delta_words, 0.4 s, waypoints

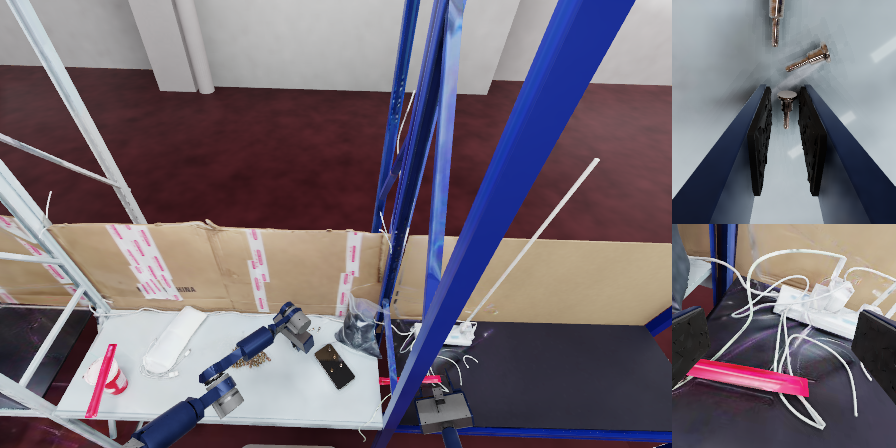R 349 1154 428, 2 37 93, 96 -27 9, 86. L -117 1268 582, 5 100 6, 78 0 -63, 16. Camera 1281, 2 71 70, 100 -2 0

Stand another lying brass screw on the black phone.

R right 0 tipaway 0 L down 1 tipaway 0 close 5
